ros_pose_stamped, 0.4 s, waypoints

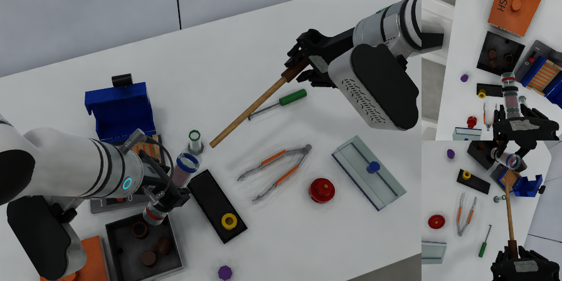R 443 -174 201, 43 27 -86, 73 45 51, 18. L 346 56 141, 10 -38 -92, 92 38 -5, 34. Camera 170 53 679, 38 -12 -92, -30 -95 0
right_pose: {position: {x: 0.4427, y: -0.1743, z: 0.2005}, orientation: {x: 0.471, y: 0.842, z: 0.230, w: 0.128}}
right_gripper: {position: 0.0183}
left_pose: {position: {x: 0.3462, y: 0.0561, z: 0.1414}, orientation: {x: 0.540, y: 0.817, z: -0.131, w: 0.150}}
left_gripper: {position: 0.0338}

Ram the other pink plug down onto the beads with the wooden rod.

right_pose: {position: {x: 0.4413, y: -0.2305, z: 0.0984}, orientation: {x: 0.610, y: 0.765, z: 0.207, w: 0.000}}
right_gripper: {position: 0.0054}
left_pose: {position: {x: 0.3395, y: 0.0668, z: 0.1534}, orientation: {x: 0.776, y: 0.547, z: -0.090, w: 0.300}}
left_gripper: {position: 0.0196}
